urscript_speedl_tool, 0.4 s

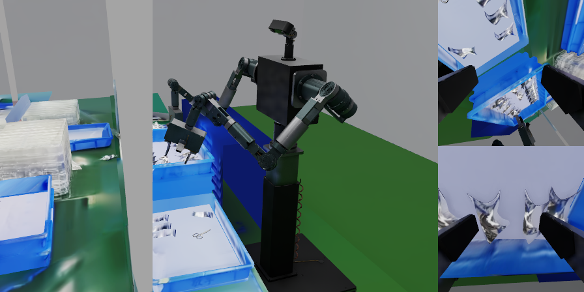R -232 730 2152, 1 100 1, -33 -1 94, 80. L -175 633 1609, -36 90 25, -92 -39 9, 80. Camera 949, 0 34 94, 100 0 0

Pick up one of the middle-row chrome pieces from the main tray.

speedl(in_tool([0.000, 0.000, 0.000, 0.00, 0.00, 0.00]), a=5) # right
rq_move(0) # right
speedl(in_tool([-0.107, 0.057, 0.008, -0.07, -0.12, -0.45]), a=5) # left
rq_move(0) # left
